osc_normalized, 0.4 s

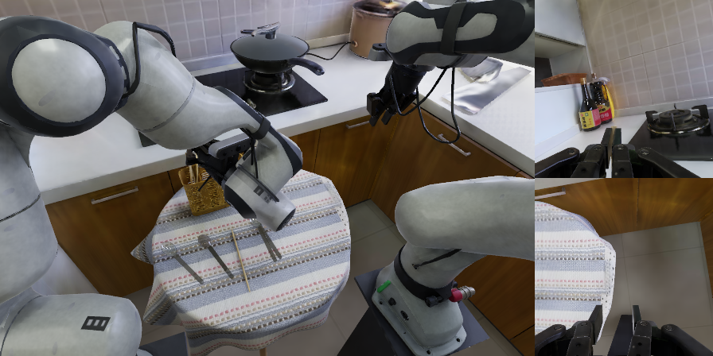R 349 -398 304, 15 8 -99, 1 -100 -8, 35. L 471 96 269, 89 45 9, 46 -86 -24, 5. Camera -197 92 791, 65 -21 -73, -30 -95 0

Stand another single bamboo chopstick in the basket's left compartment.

[0.000, 0.000, 0.000, 0.000, 0.000, 0.000, 0.21, -0.021, 0.006, -0.208, 0.000, 0.000, 0.000, 1.00]
